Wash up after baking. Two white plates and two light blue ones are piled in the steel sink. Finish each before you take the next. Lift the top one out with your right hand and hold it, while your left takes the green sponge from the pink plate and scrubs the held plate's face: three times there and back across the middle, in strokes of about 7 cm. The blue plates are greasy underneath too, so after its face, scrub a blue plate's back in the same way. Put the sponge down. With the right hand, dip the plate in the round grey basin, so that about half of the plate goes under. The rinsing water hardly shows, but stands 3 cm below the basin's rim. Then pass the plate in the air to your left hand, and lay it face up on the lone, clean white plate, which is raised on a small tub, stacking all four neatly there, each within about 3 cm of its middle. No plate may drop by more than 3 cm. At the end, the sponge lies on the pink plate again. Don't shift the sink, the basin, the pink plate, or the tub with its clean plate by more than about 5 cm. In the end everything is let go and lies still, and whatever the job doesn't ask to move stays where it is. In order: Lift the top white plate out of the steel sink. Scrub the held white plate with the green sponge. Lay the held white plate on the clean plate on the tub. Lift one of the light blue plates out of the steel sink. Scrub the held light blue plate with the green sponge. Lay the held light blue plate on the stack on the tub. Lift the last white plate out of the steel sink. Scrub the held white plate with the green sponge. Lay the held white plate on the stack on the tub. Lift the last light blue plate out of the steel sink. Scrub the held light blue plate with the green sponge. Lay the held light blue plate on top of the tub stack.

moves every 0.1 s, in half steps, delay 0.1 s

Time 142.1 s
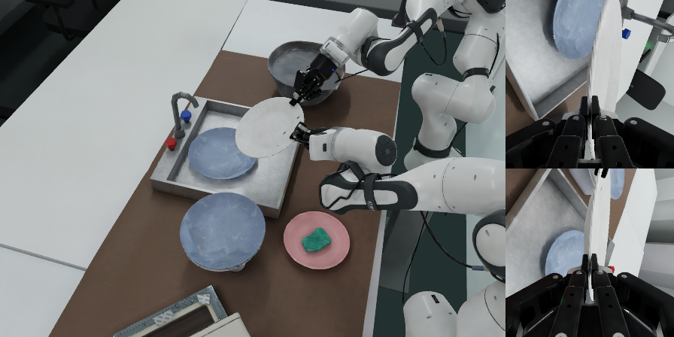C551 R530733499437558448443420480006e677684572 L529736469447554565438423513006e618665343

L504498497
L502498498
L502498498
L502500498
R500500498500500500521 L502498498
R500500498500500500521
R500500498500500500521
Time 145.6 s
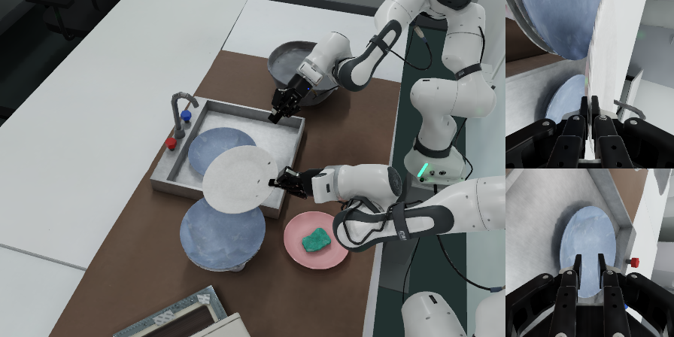C551 R515763511438559449442421479021e653688577 L511747432420548535449414502005e645681350

R443562540531512502500 L475534423493482519495
R443566542530514500500 L474538417493482519495
R449550539526512500500 L478532430492484517495
R454536533521510503500 L481526436492486517495
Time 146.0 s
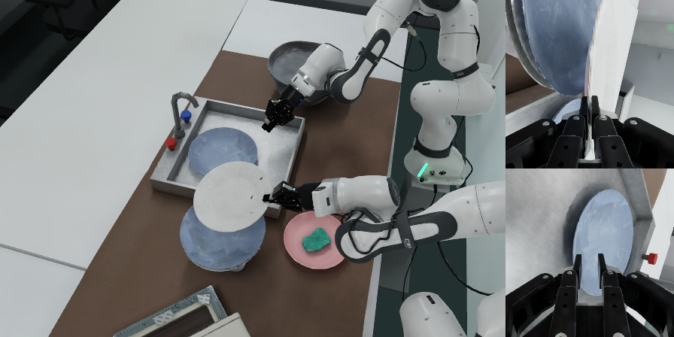C551 R510775512437565457441424473021e641683571 L507751421414544526454411500005e650688355

R458524532517510504500 L487522447494490515495
R464520531511510505500 L489522451494490513495
R466516531509510505500 L490522457493492511495
R468508529509508505500 L493520465493494511495
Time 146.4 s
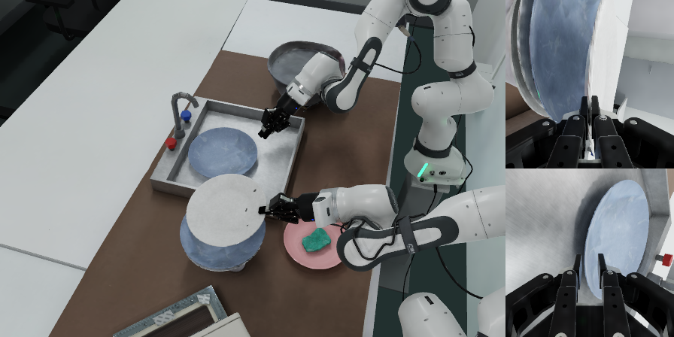C551 R507783512437567461439426470021e633682566 L504753414411541519458409498005e654694358

R470500528509508505500 L494520471495496509495
R470494528509506507500 L496518474495498509495
R470492528509506507500 L497518476495498507495
R470490528509506507500 L499518478495498507495
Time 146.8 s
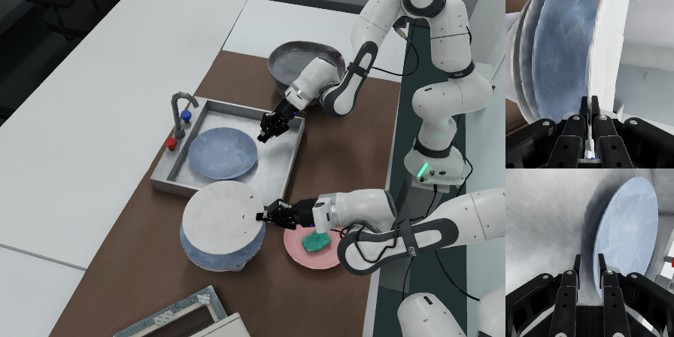C551 R506787512438568461438427471021e629683565 L502754410409539515461408498005e655698360

R468490529509506509500 L499518480495498507495
R470484528507506509500 L500516484495500507495
R470480530507504509500 L502514488495500507495
R472476530507504509500 L503512492497502505495
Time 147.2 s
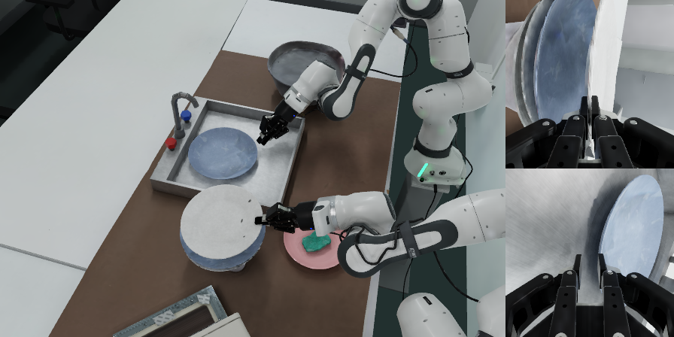C551 R506790512438569462438427471021e627684564 L501755407408538513462408498005e656700361

R472472532507504509500 L505512495497502505495
R472474530507504509500 L506512497
R472474530507504509500 L506512497
R477478525507504507500 L504510497
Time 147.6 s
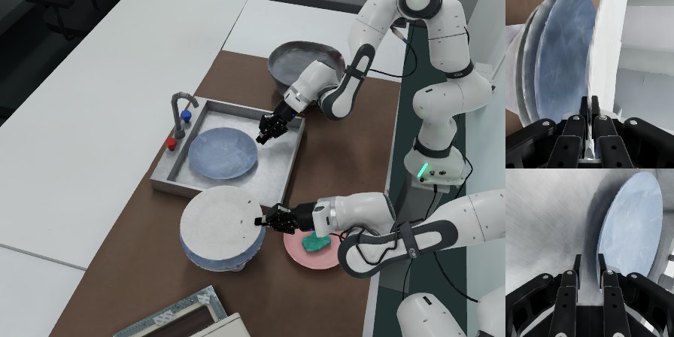C551 R505789513437568463439427471021e626684564 L502756407408537513462407498005e656701362

R486484516507502505500 L502504498
R495490507
R500496502
hold
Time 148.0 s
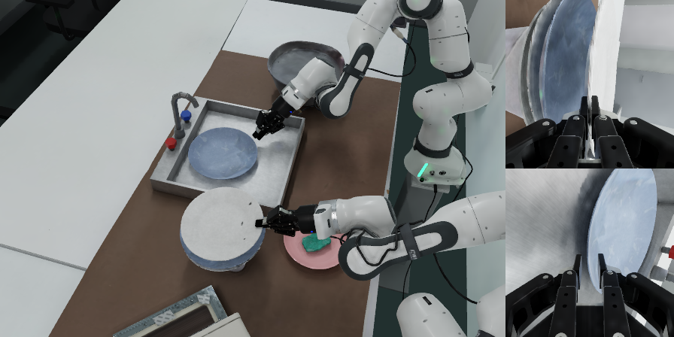C551 R502787516434567465440426470021e626683563 L502757406407536513464407500005e657702362

R504502499
R504504499
R504504499
R504504497
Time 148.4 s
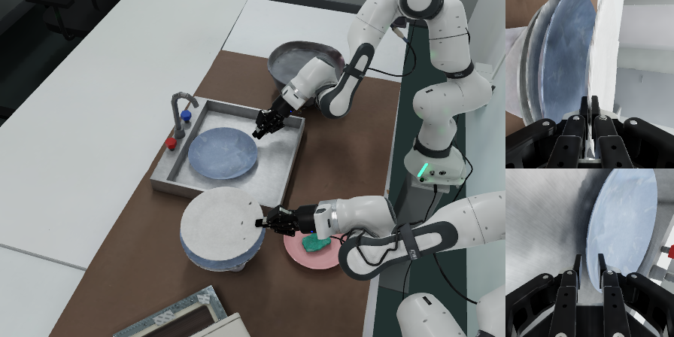C551 R502786516434567466440426469021e626682561 L502757406407535513464407500005e657702362

R504502497
R503502495
R503502495
hold
hold
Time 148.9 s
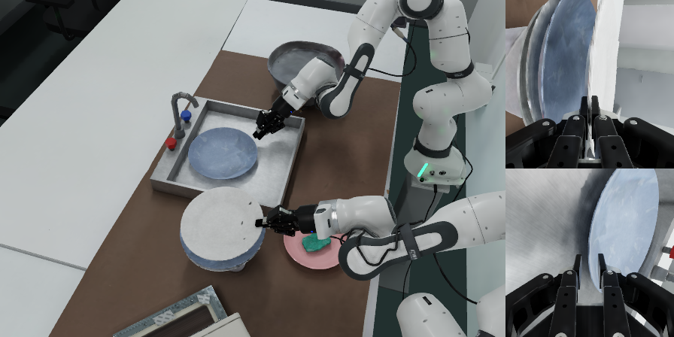C551 R502787516435567466440426469021e626682561 L502757406407535513464407500005e657702362

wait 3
L501512506499502496495
L501522508497502492495
L502530512496502488495
L500540516496502484495
L500538514496502484495
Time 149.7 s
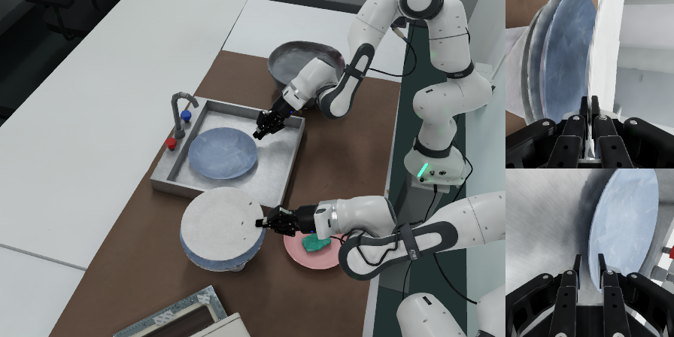C551 R503787516435567466440426469021e626682561 L502757407408536513464407500005e657702363

L500534514496502486495
L500528512496502486495
L499524510496502488495
L499524510496502488514
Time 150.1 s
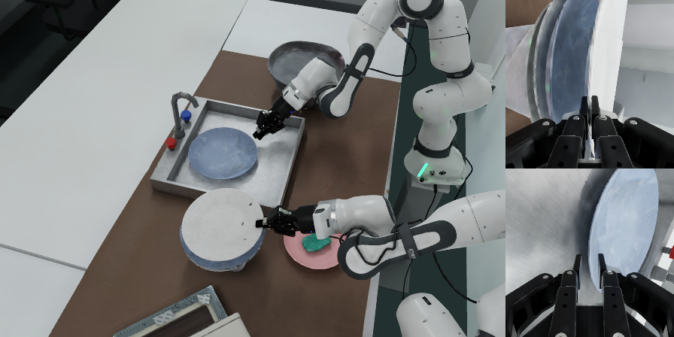C551 R503787516435567466440426469021e626682561 L502759407408537513462407500005e656702363

L499522508496502488506
L499520508497502490506
L499514504499502492500
L498510502497502494500
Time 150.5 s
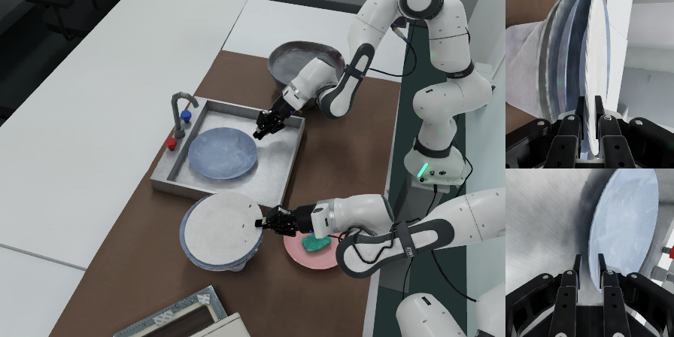C551 R503787516435567466440426469021e626682562 L502761408409540513460409501012e654700363

hold
hold
L500496498
L500494498
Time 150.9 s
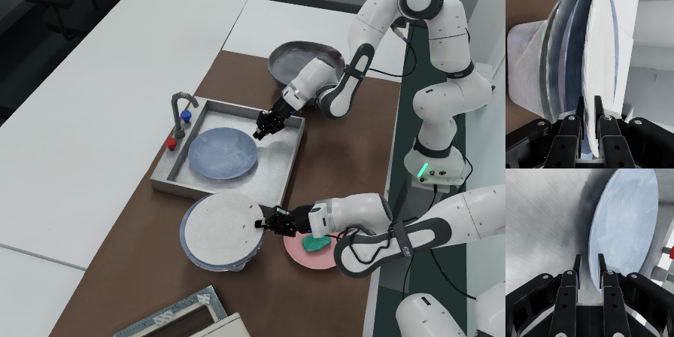C551 R503787515434567465440426469021e626682562 L502762409411543513457410502011e652697363

L502494498
L502496498
L500494498500500498500
L498492498499500492500
L500496498498500482500
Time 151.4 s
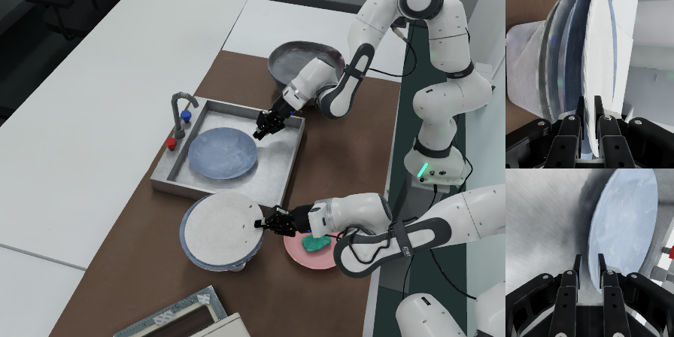C551 R502787515434567465440426469021e626682562 L502762408411543513457410503011e652696363

L504504499498502474500
L511510505500502468500
L515516506501504464500
R489510495 L521514507501504462504
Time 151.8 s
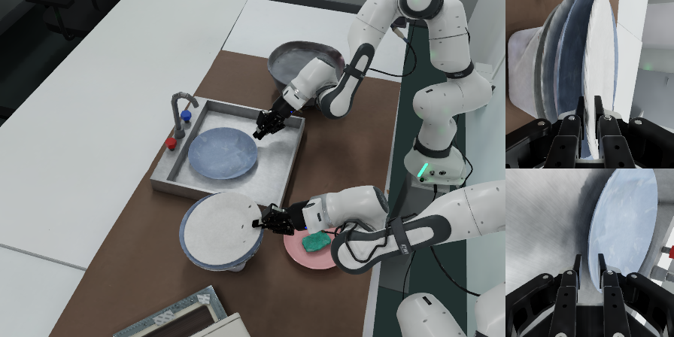C551 R502787516434567465440426469021e626682562 L500760407415551511449414504011e649690359

R481520491 L527512508501504464500
R474528487 L533504507501504465500
R466532485 L538496509500504470500
R462530485 L556480508496510474500
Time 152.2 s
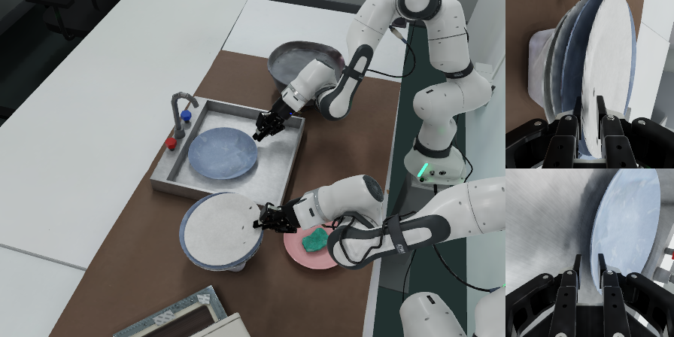C551 R502789515435567465440426470021e624683562 L502760407424565511436424505016e644680351

R460528487 L572464510493514479500
R467520495 L566468509494514485500e541502432
R474512500 L560492514489520481500
R480506503 L552512511483524480500
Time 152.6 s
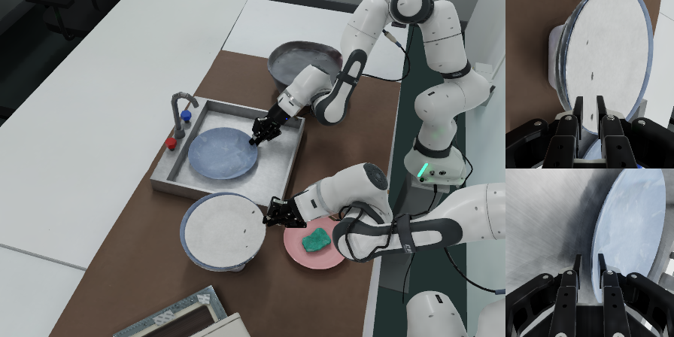C551 R499792512435568465439426471021e620686561 L509756408433573514428432512016e645676341

R485502506505498503500 L548530513478530475500
R486502504 L549540519477534469500
R490500501 L550550527479536465500
R494500499 L553556531479538463500
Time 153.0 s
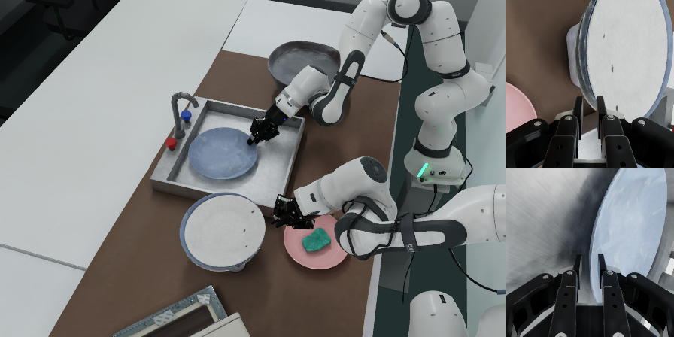C551 R497793513435567465440426470021e618686560 L515758408443581513424442530016e643674336

R498500498502500500478 L555560533480538460540
R502500500500500500478 L561562534480540460540
R502500502500500500480 L567562533481540462540
R502498502500500500495 L575564532481540462540
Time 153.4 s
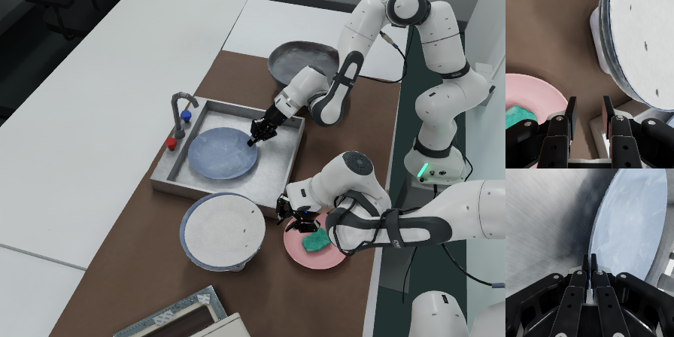C551 R496793512435567465440426469005e617687560 L521766410460591511423460550034e634668334

R502484502500500502495 L583566529481542464540
R502468502498500502495 L588566526483542464531
R505458503499500504495 L588562524485540466519
R505452503 L584558521488536469507
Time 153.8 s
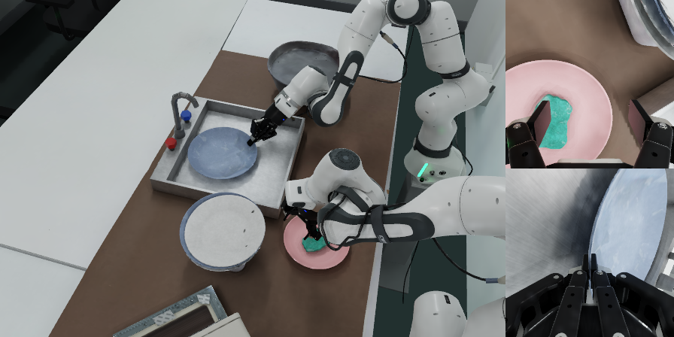C551 R496791512434566465441425470005e618686560 L533776412480598507432481571082e624664333

R509456505499500504495 L573550518488532473500
R514470502 L555534517493522481500
R518482499 L549528515494518485500
R520490497 L544524514494516487500
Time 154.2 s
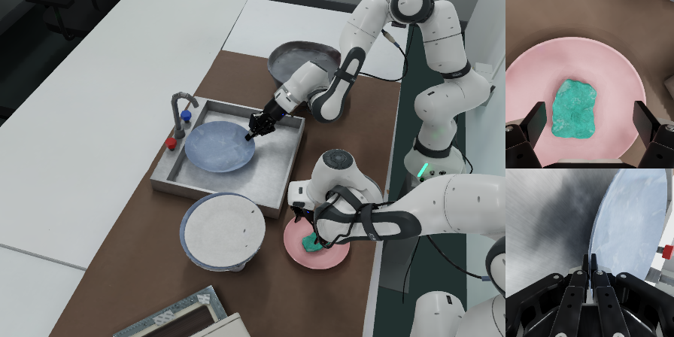C551 R494786513432564465443423471005e620686561 L539781413490599504439490579082e618662333

R520494495 L544522512494514487500
R520494495 L542520512496512488500
R518494498 L540518513496512488500
R516496500 L538518513497512490500
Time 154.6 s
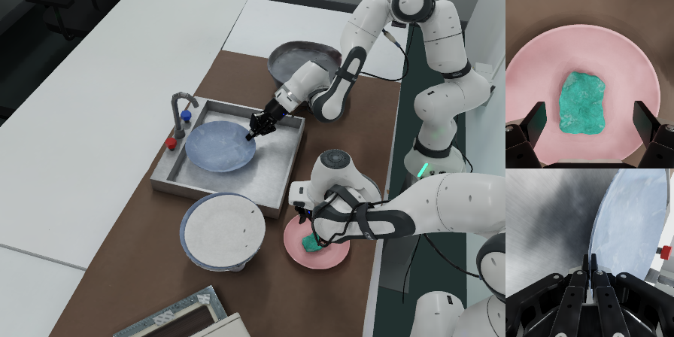C551 R495786513432564464443423471005e621686562 L542784414494600502444495583082e614662333

R510498503 L538518513497510490500
R506500501 L538518513497510490500
L534514511497508490500
L530512512497506492500
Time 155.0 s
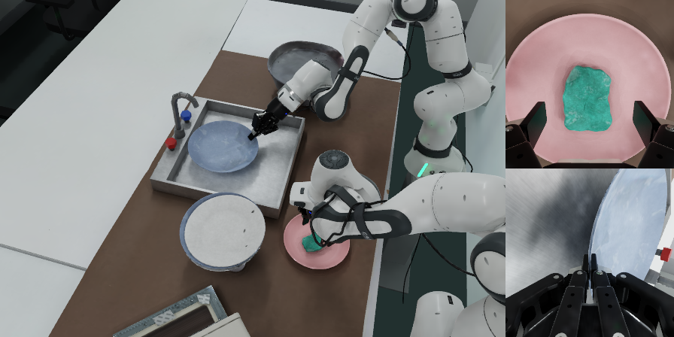C551 R497786513432565464443424470005e622685562 L545786414497600501447498585082e612661333

L526508513497504494500
L524506511497504496500
R496500499 L524504511
R496502499 L524504511
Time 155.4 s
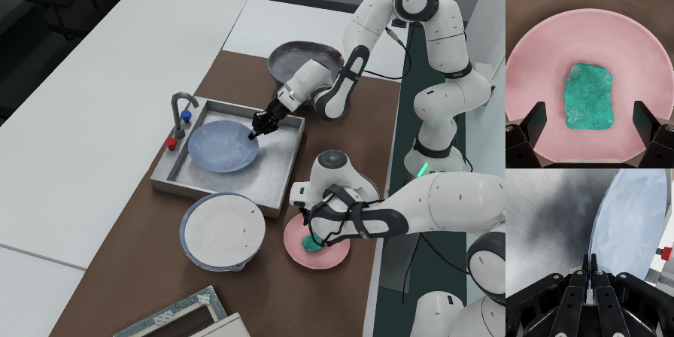C551 R497785513433565465442424470005e623684561 L546786414499600501449499586082e611661334

R496502499 L519504509
R496502499 L513504506
R496502499 L506502503
R496502499
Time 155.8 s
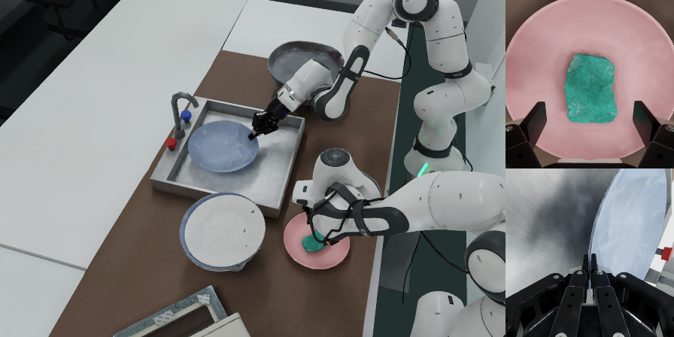C551 R497785513433565465442424470005e622684561 L548787415500600500451500587082e611661334

hold
R496502501
R496500503
R496500503
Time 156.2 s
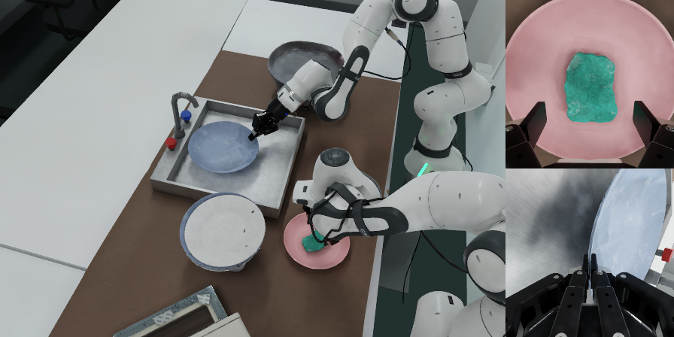C551 R497786512433565465442424470005e622684561 L548787415500600500450500587082e611661334

R496498503
R496498501
R496498501
hold
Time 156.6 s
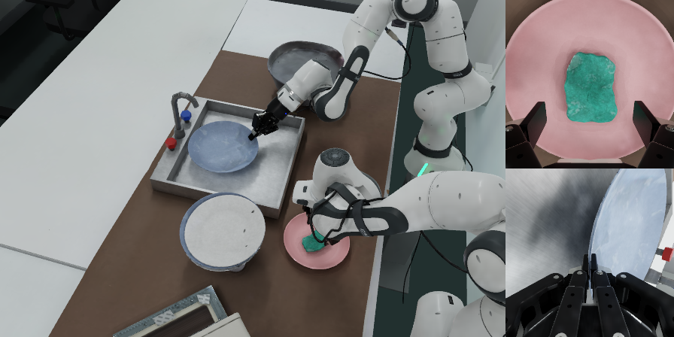C551 R497786513433565465442424470005e622684561 L548787415500600500449500586082e610661334

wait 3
R500470498 L500522500500496500500
R500440498 L500544500500494500500
R512416496501500496495 L498566502502490500500
R530406500505498489495 L494582503502490500500
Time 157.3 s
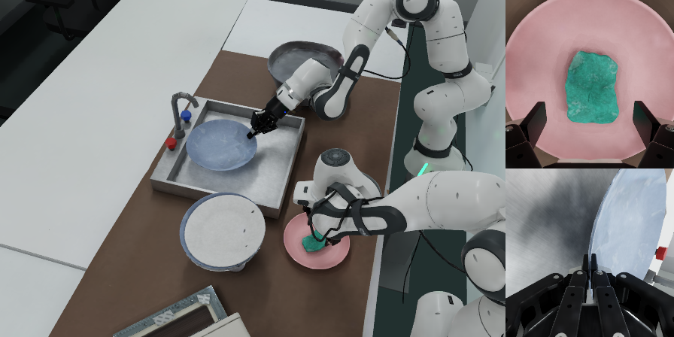C551 R496781512432564464443423471005e624683561 L549789415500600499448501585082e609661334

R555412502512498482495 L494568499504492499500
R573424500515498478495 L496546499504496497500
R590440496518496473495 L496524499
R602454490518496471495 L494512497
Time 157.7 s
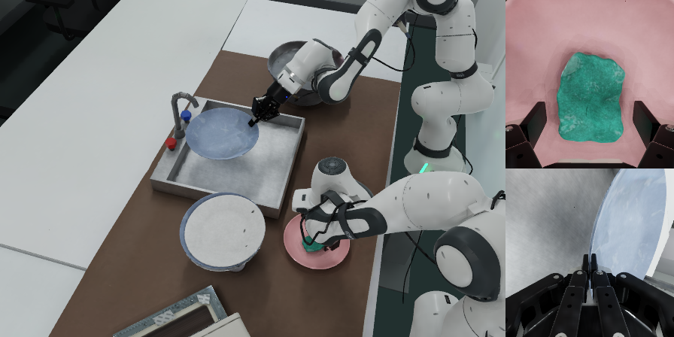C551 R499765510436568463439426470005e636677560 L549797416502600499445502583082e600661337

R582482493515498478495 L492506497
R581488491515498480495 L492504497
R585488486517496477495 L493504495
R593480475519494475495 L495506493
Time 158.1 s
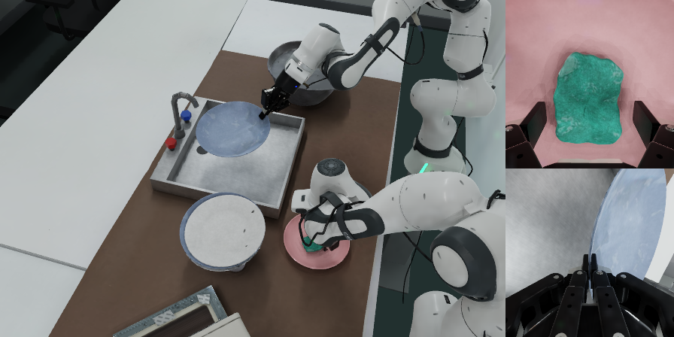C551 R508756509443575466434434464005e648671557 L549797416501600500445501583082e599661337

R599472472521492477495 L497504492
R600474466523492479495 L497502494
R601478460524490483495
R602482451524486485495 L498498498500500502460
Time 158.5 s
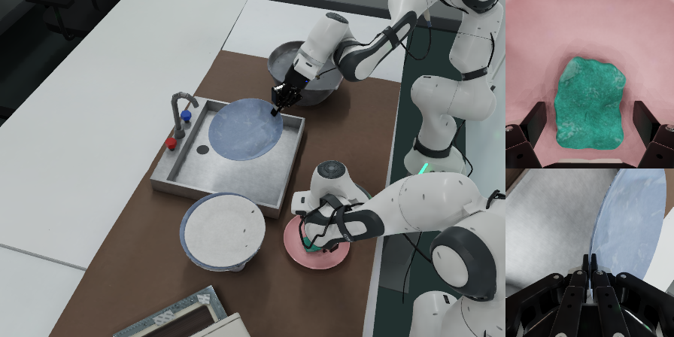C551 R517748504451583473430444456004e658668553 L548798416501600500445500583082e599661337

R604486447525484488495 L500498498500500500460
R603490443527482490495 L500498498500500500460
R603496443529482494495 L500498498500500500460
R594504449527484494495 L498468498500500500460
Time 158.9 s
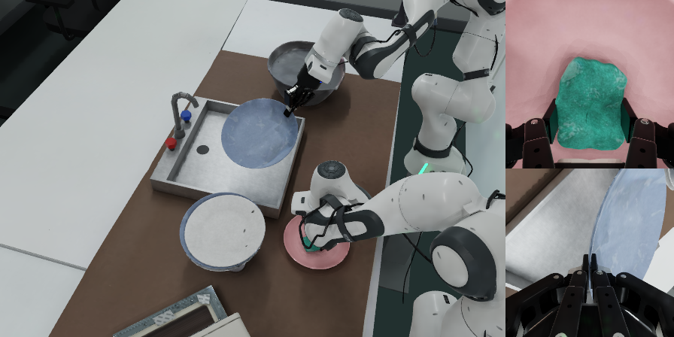C551 R529740495455588482433454443004e666667551 L548798416501600500445500583057e599661337

R585510456525486494495 L496438499500500500460
R578516465523488495495 L496408499502500500460
R562522481518492496495 L498414500502502500460
R562524483518492496495 L494404501506502499490
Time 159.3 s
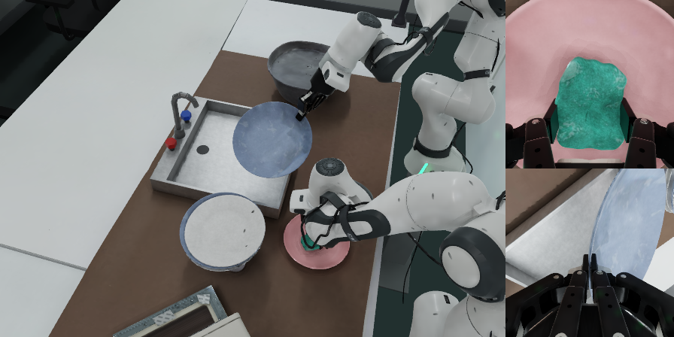C551 R535736487455588488437459435004e669667550 L547794415501600500443500582056e603661336

R564522483520490495495 L492400499510504497490
R571520476522490495495 L486394498515504494490
R562522483517492494495 L492416499513504494490
R550528495513496494495 L490414499515504492490
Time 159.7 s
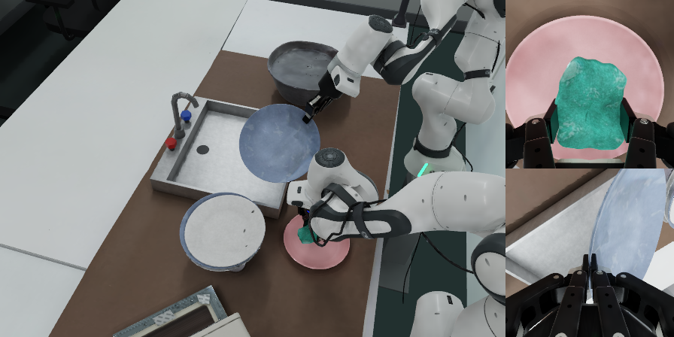C551 R540734483454589492440463429004e671667550 L543782414499600503443497582056e613661333

R537534507509498493495 L490412501517506490490
R532538514507500493495 L486402502521506489490
R532540514507500493495 L493420505517506490490
R532538512507500493495 L492418513519506489490
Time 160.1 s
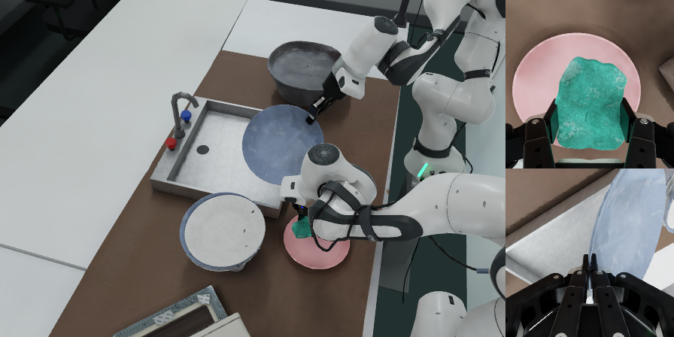C551 R542734482454589493441464427004e672667550 L538771413500600509443493582056e618662330

R527532508505500495495 L491416523523506489490
R519520505 L484406530526506486490
R510508503 L478408545528508486490
L476412562528508486490
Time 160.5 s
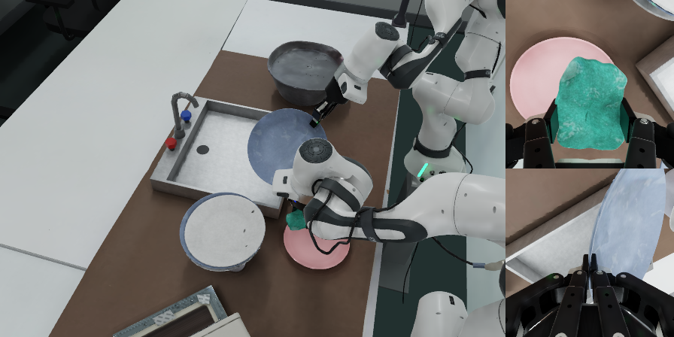C551 R545738483457590495440468426004e673667550 L533761414501599517443487581056e619662328

L476420576528508486490
R498496498 L476438590528508484490
R496498499 L474454603528510482490
L469466609529510480490
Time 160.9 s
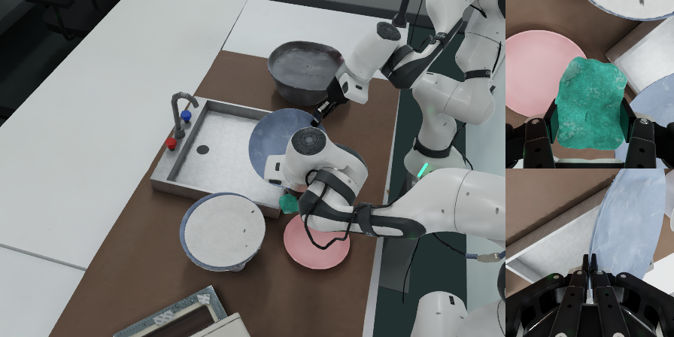C551 R546738483457590495440467427004e674668550 L529750422501596527443478580056e617661328

L474480588524510481490
L473486593524508483490
L472486601524508485490
L469482613526508486490
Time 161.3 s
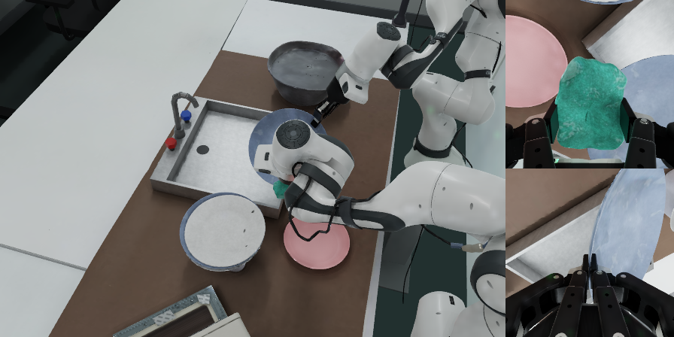C551 R546738483457590495440467427004e674668550 L524746433506593535444474578056e606660330

L479486596522508487490
L478490600522506487490
L476492604524506485490
L475492609524504487490
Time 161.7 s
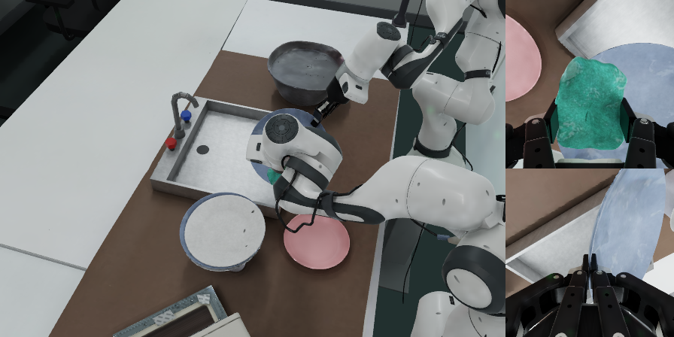C551 R546738483457590495440467427004e674668550 L521745443508591541445470577056e598660332

L481494596520504485490
L487510583516504486490
L494520570512502488490
L496528561511502488490
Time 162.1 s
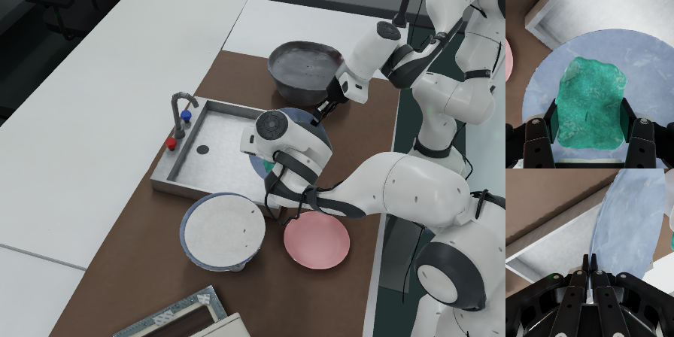C551 R546738483456590495440467427004e674668550 L519745453510588547445466576056e589661335

L499528553509500491490
L498526545507500491490
L498522541505500493490
L495518537505500493490
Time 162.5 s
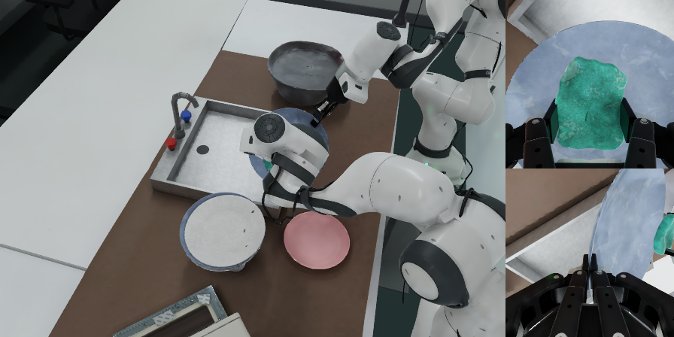C551 R545738483456590495440467427004e674667550 L519749458512586549445464575056e585662336

L495518535503500494490
L495518535503500494490
L495518533503500494490
L492516531503500494490
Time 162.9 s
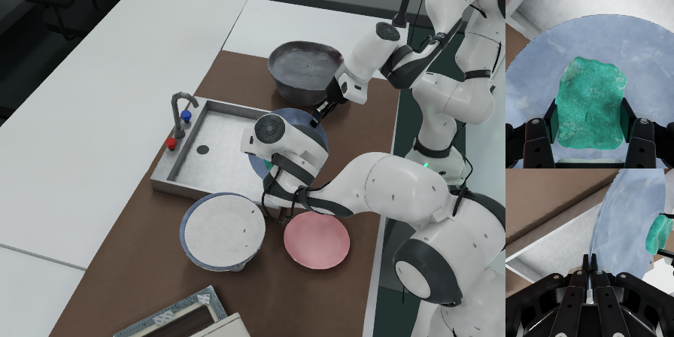C551 R545738483457590496440468427004e674667550 L520750460512586550445464575056e583663337

L491512525503500494490
L491510523501500494490
L493508521501500494490
L493506521501500494490
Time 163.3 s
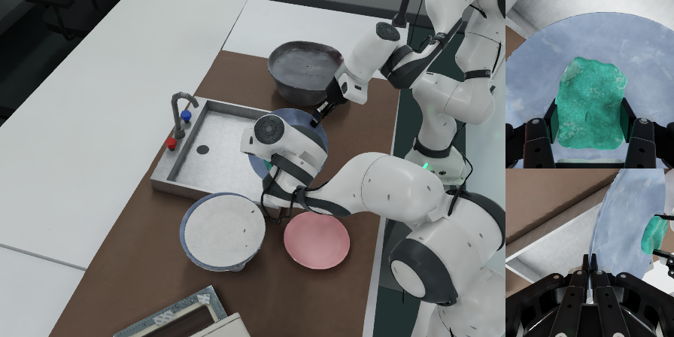C551 R545738483457590496440468427004e673667550 L519751461512586550445464575056e581663337

L495506521503500494490
L494506517501500494490
L494506513
L495504507
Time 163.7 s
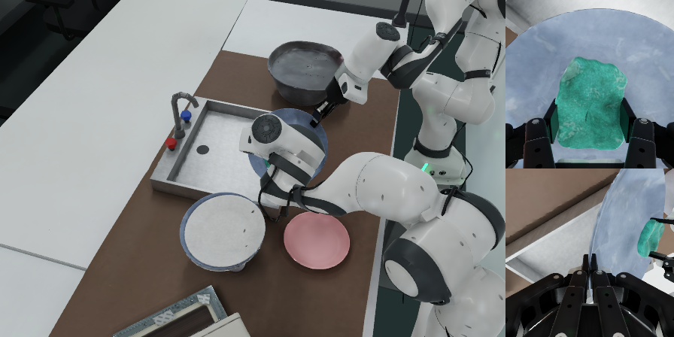C551 R545738483457590496440468427004e673667550 L519752463514585551444464575056e579664338

hold
L499498496
L501496494
L503496492
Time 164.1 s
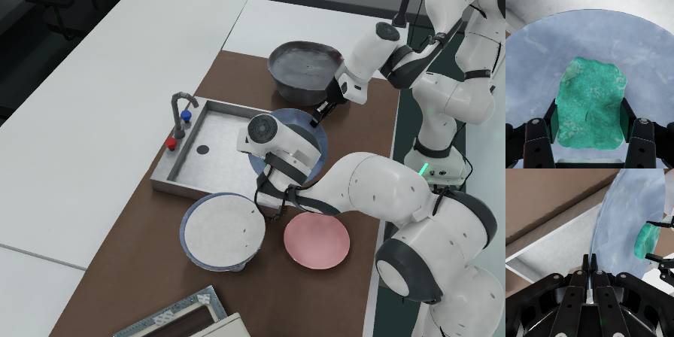C551 R545738483457590496440468427004e673667550 L518752464515584551444465575056e577665339

L503498492
L503498492
L503498492
L503496492
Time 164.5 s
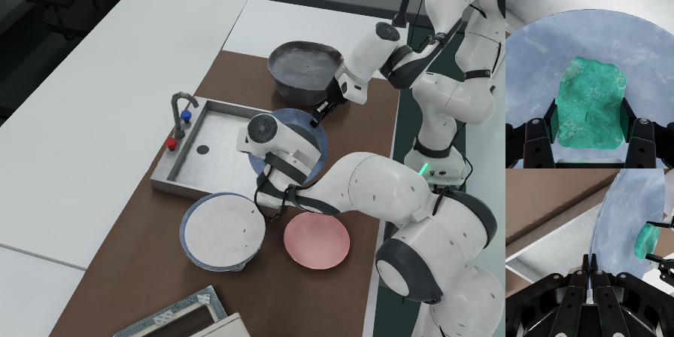C551 R545738483457590496440468427004e673667550 L518753464515585551444465575056e577665339

L503496494
L503496494
L503496494
L501498494
